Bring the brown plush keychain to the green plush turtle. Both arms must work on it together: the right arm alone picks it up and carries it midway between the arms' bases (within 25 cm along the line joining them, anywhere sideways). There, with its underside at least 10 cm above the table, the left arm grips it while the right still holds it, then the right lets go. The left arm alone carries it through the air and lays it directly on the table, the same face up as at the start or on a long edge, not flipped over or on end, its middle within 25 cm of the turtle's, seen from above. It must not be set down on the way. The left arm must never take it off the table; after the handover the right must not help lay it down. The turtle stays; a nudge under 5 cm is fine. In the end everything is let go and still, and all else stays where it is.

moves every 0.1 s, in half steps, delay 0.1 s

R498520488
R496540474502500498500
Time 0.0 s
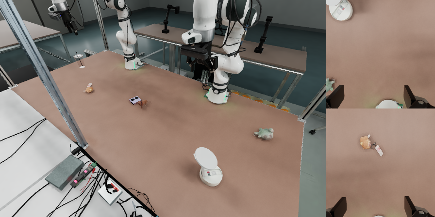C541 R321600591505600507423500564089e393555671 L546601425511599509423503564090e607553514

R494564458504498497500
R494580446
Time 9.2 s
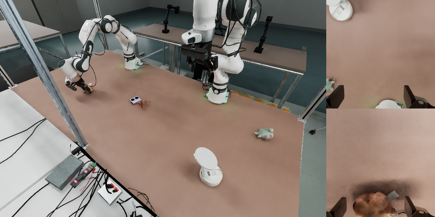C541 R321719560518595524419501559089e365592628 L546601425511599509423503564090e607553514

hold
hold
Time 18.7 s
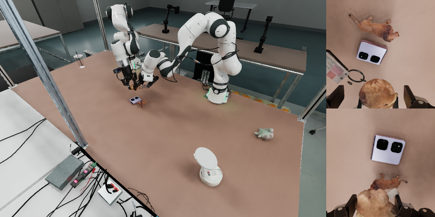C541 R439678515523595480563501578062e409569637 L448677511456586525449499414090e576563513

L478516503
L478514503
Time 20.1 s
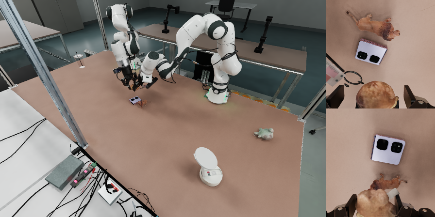C541 R439678515523595480563501578062e409569637 L446679512456586526449499414090e574565512

L494502499
L496502501
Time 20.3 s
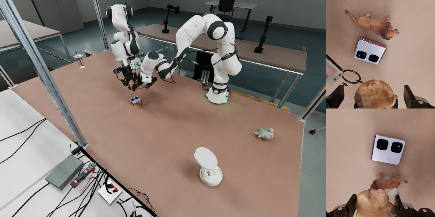C541 R439678515523595480563501578062e409569637 L445679512456586525449499414090e573565511

hold
hold
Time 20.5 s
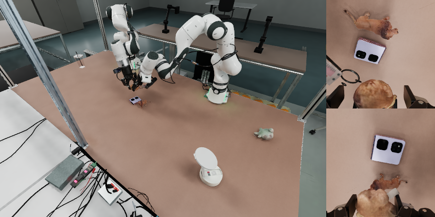C541 R439678515523595480563501578062e409569637 L445679511456586525449499414090e573565511

hold
hold
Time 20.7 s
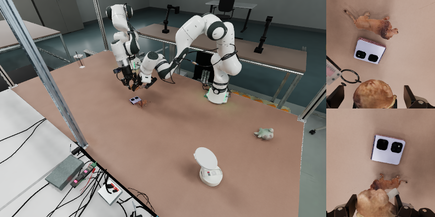C541 R439678515523595480563501578062e409569637 L445679511456586525449499414090e573565511

L502500500500500498460
L502500500500500500460
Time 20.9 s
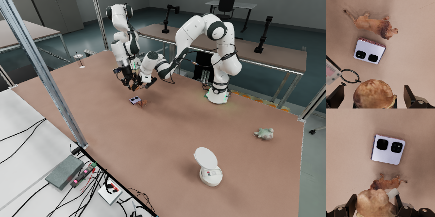C541 R439678515523595480563501578062e409569637 L445679512456586525449499414090e573565511

L502500500500500500460
L502500502500500500460
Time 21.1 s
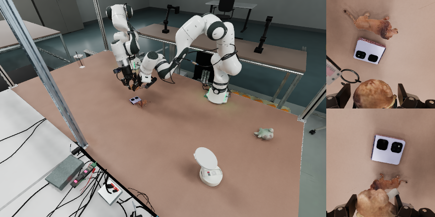C541 R438678515522595480563501578062e409569636 L444679512456586525449499414067e573565511

L502500500500500500460
L502500500500502500460
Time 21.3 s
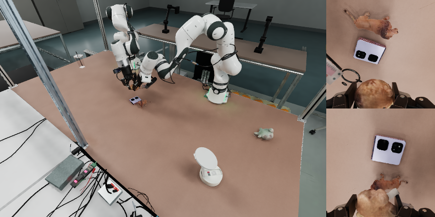C541 R438678515522595480563501578062e409569636 L444679512456586525449499414057e573565511

L502500500500502500460
L502500500500502500460
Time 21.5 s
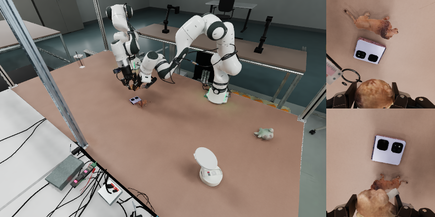C541 R438678515522595480563501578062e409569636 L444679512456586525449499414057e573565511

hold
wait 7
R502498502502500500528
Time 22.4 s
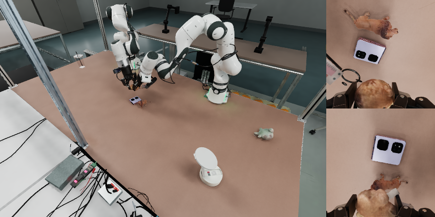C541 R438678515522595480563501578062e409569636 L444679512456586525449499414057e573565511

R502498502502500500528
R502498502502500500528
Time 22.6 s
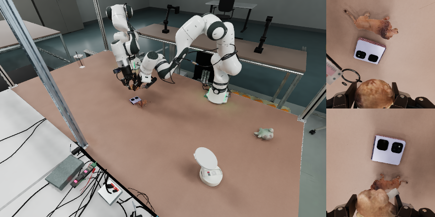C541 R438678515522595480563501578065e409569636 L445679512456586525449499414057e573565511

R500498502502500500520
R496502503502500500507
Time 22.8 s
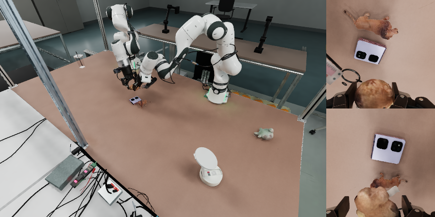C541 R439678514522595480563502578086e409569636 L445679512456586525448499415057e573565511

R492502503
R492504503
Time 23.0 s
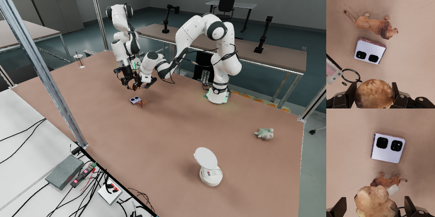C541 R439678514523595480563502578089e409569636 L445679512456586525448499415057e573565511

R492504503
R492504503
R492504503
R492504503
R492502503
R487482506 L524498488
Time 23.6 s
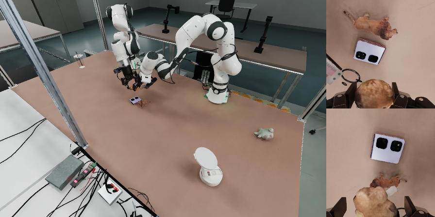C541 R439678514523595480563501578089e409569636 L445679511456586525448499415057e573565511

R483460511 L549496474
R480438515 L575496462
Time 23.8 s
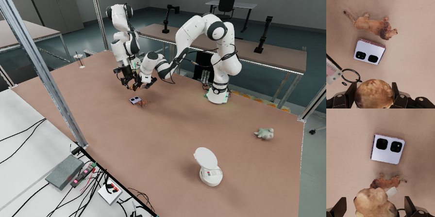C541 R439678514522595481563501578089e409569637 L445680511456586526448499414057e573565511

R477420522 L596494455
R476410526 L610488455
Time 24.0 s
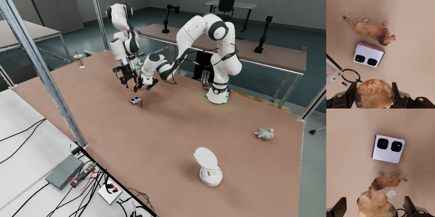C541 R438674514523595481563501578089e409568638 L448680507456586526448500414057e575564510

R480428525 L592484470
R480434525 L595486475496508499490
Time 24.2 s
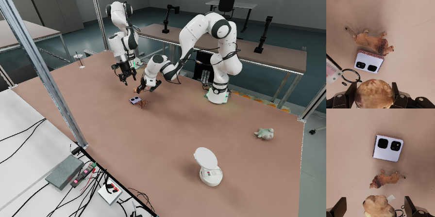C541 R437668515523595481563501578089e408566641 L454681503456586527448500414057e578562510

R480440525 L598490477496514501490
R478438526 L605494472498520500490
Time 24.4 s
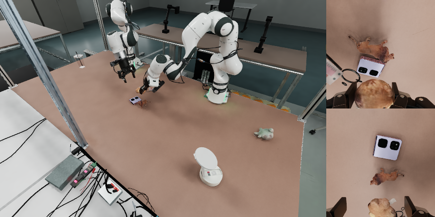C541 R436663516523595481563500578089e408564643 L460680501457586527447500415057e582560511

R479448523 L589494474498516500490
R481454521 L591494472498516500490
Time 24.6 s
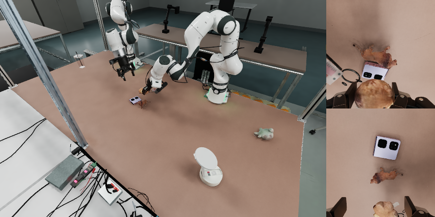C541 R435659517523595481563500578089e407563645 L466680499458586530442500418057e585559512

R483460519 L593496472496516501490
R485464519 L603498470496518503490
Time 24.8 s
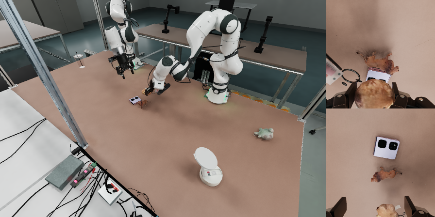C541 R434656518524595481563500578089e407562647 L471681497460586531439500421057e587558512

R486472516 L587496476498514502490
R488480514 L591496476498514502490
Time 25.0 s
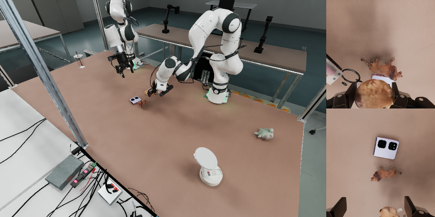C541 R433654518524595481563500578089e407562648 L477682495462586533435500424057e589557513

R490488512 L593496474498516502490
R492492511 L601496470498518502490
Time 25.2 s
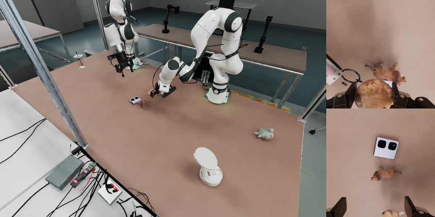C541 R433653519524595481563500578089e407561648 L483682493463586535432500427057e592556514

R492494511 L585494477498514502490
R493494509 L587494476496514503490
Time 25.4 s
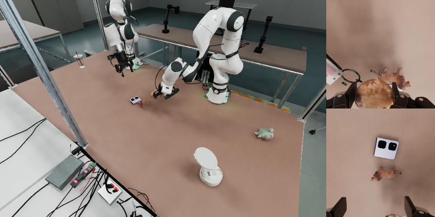C541 R433653519523595481563500578089e407561649 L489683490465586537428500430057e594555514

R493494509 L589496476496516503490
R495494509 L601498474496518501490
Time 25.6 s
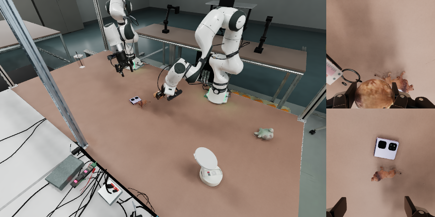C541 R433653519523595481563500578089e407561649 L494683488466586538426500433057e596555515

R495494509 L587498476496514501490
R495494509 L591498474496516499490
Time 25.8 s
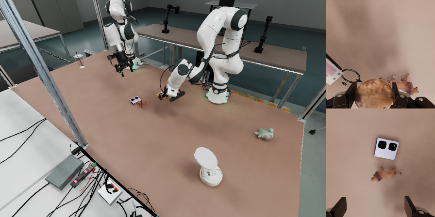C541 R433653519523595481563500578089e407561649 L499684486467585540423500436057e597554515

R495494509 L597500473496520499490
R495494509 L605500470496522499490
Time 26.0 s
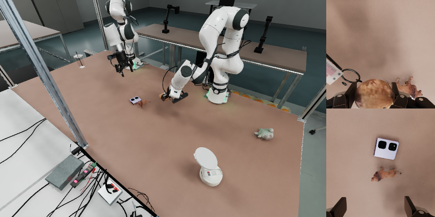C541 R432653519523595481563500578089e407561649 L504684484468585542421500439057e599554515

R495496509 L589498476496516499490
R497498509 L591500476494516499490
